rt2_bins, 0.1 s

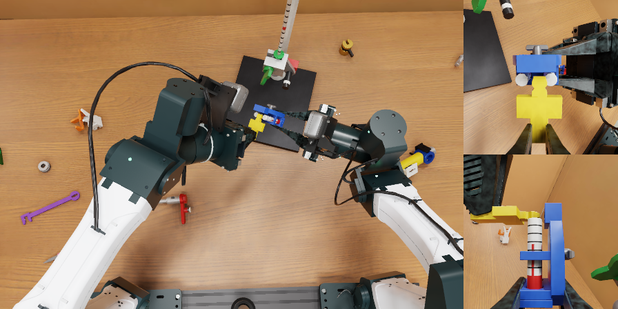R 325 -55 263, 39 92 -3, 84 -34 42, 25. L 283 4 291, 34 -71 -61, -55 -68 49, 11. Camera 34 43 928, 32 -1 -95, -3 -100 0

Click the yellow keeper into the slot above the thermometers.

0 128 128 128 128 128 128 255 128 128 128 128 128 128 255
